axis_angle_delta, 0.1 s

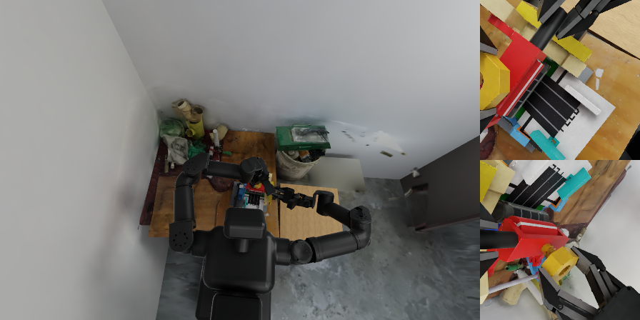R 365 -171 215, 35 88 -31, 75 -7 66, 23. L 381 -69 263, 0 1 -100, -53 85 1, 52. Camera -85 14 1424, 47 2 -88, 9 -100 2

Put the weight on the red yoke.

right position: 0.0 0.0 0.0; gripper: 2.2
left position: -0.2 0.1 -0.3; rotation: 0.88 0.42 0.20 0.2; gripper: 3.4
